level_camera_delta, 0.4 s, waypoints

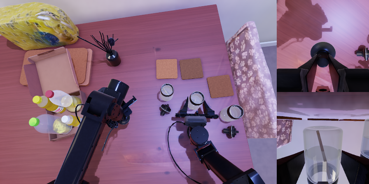R 155 783 165, 5 17 98, -100 2 5, 62. L -151 683 84, 0 100 0, 80 0 61, 21. Camera 851, -12 96 25, 99 12 0

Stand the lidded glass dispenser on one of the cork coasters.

R400478388504444503459 L500500500500500500479
